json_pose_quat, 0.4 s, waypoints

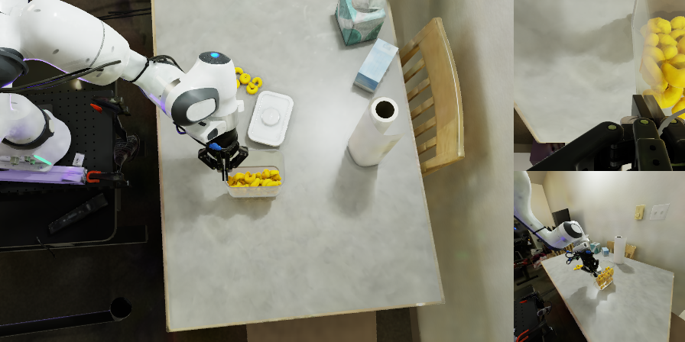R 507 -178 131, -3 -55 -83, 100 -5 0, 3. Camera 561 -501 1379, 2 25 -97, 99 -10 0
{"arm": {"position": [0.507, -0.178, 0.131], "rotation": [0.197, 0.692, 0.662, -0.210], "gripper": 0.003}}

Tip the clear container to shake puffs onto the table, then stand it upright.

{"arm": {"position": [0.514, -0.173, 0.124], "rotation": [0.196, 0.684, 0.673, -0.202], "gripper": 0.000}}
